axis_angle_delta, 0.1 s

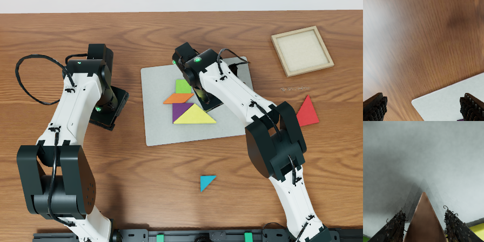R 413 -30 45, 15 -20 -97, -91 -41 -5, 28. L 335 248 106, -1 1 -100, 93 -36 -1, 54. Camera 31 35 895, 34 3 -94, 0 -100 -3

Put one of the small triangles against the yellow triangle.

right position: -0.5 0.2 -1.9; rotation: -0.45 0.86 -0.24 2.2; gripper: 1.6
left position: 0.0 0.0 0.0; rotation: 0.96 -0.16 0.25 0.1; gripper: 5.5
